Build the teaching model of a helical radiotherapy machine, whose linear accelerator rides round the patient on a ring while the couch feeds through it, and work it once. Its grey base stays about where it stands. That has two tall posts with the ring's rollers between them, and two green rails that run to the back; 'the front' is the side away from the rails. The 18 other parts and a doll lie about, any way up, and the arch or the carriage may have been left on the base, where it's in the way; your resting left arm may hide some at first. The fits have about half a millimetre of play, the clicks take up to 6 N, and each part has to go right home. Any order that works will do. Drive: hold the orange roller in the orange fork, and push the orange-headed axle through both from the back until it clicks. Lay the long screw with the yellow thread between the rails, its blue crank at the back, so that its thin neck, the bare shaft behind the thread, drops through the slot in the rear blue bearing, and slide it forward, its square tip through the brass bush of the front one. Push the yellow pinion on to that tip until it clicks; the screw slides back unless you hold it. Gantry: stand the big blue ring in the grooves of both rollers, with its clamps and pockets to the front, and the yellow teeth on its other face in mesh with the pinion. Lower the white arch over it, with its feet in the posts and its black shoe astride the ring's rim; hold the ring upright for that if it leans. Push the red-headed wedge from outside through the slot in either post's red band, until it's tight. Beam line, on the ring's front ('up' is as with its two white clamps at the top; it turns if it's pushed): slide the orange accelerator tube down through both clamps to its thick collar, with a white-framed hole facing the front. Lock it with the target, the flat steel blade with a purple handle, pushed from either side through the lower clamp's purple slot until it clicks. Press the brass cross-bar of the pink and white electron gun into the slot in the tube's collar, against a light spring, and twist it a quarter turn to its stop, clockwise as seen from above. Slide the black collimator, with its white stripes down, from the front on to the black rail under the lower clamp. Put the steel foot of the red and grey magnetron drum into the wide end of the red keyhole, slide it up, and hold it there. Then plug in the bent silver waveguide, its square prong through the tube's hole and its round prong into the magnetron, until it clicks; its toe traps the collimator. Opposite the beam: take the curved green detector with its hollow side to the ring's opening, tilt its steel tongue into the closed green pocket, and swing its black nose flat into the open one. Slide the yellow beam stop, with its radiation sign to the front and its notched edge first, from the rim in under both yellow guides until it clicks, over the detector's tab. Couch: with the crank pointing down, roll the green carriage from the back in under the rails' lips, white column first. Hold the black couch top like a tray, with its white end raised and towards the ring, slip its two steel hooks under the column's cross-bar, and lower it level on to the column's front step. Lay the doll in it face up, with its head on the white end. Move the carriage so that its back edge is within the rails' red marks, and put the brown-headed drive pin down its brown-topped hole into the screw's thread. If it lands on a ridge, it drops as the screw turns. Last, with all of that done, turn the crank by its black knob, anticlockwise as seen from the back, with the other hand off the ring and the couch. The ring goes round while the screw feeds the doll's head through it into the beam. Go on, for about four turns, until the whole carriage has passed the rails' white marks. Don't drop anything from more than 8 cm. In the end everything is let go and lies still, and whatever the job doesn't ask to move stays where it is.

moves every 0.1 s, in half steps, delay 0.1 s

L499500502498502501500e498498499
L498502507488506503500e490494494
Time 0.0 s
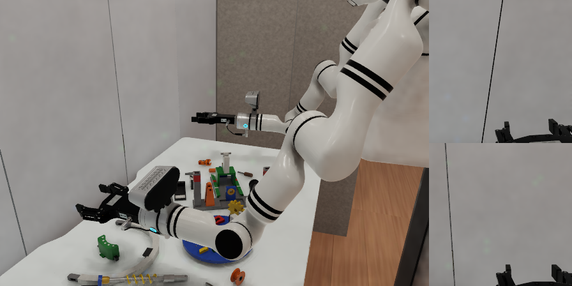C521 R485584534402499520520506598062e588541496 L437588405411504546545481587062e540541366

L496502516477514507500e480486489
L495502520465520510500e470478481
L493500521456526514500e458468476
L495500520449532517500e451458472
L498498515442536523500e445446468
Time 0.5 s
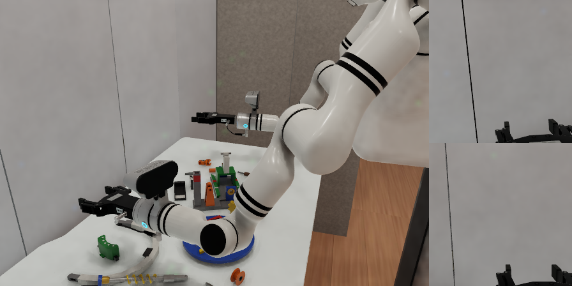C521 R485584534402499520520506598062e588541496 L437590411421514560562514577062e533534362

L503498512439538526500e441434467
L507492504437542528500e440424465
L515488494436548531500e445416466
L520484482434550533500e451410466
L526478474437552534500e455402467
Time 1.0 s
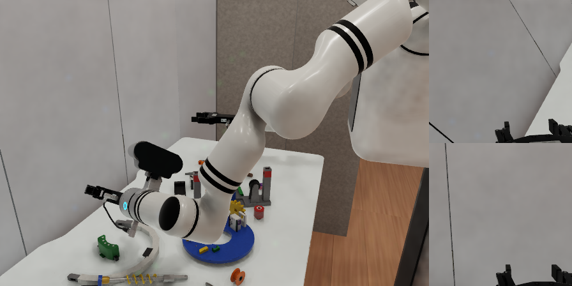C521 R485584534402499520520506598062e588541496 L442591413441533574574560532062e522520355

L533470468441554535500e464400469
L537466461444554537500e473398470
L546464456450556535500e484398471
L550456455456556535500e492402473
L551454452460554534500e499404475
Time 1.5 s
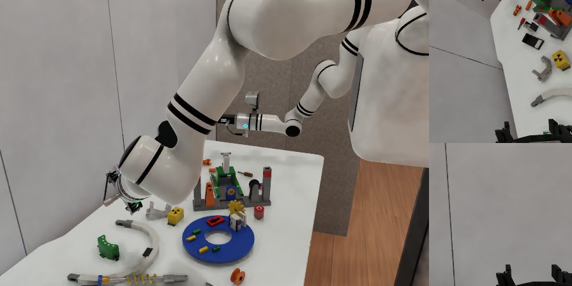C521 R485584534402499520520506598062e588541496 L456585404467558574544579457062e515495347

L554456456465550531500e506408477
L548456457469546530500e511418478
L547460460474542524500e515430479
L540464466481538520500e516442483
L532470472486530516500e515456487
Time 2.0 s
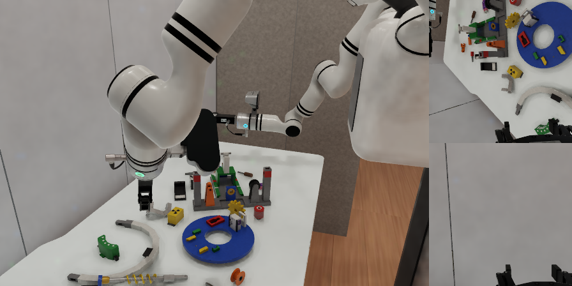C521 R485584534402499520520506598062e588541496 L470577395482571568501569428062e517477343

L526478480489522513500e512466490
L516486489494514508500e509478493
L505494495497504503500e503490497
hold
hold
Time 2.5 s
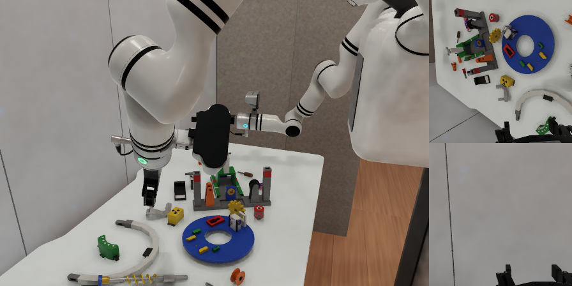C521 R485584534402499520520506598062e588541497 L474574392485574566489565425062e518471341

hold
hold
R499504502
R497508503
R499506504
R501504504
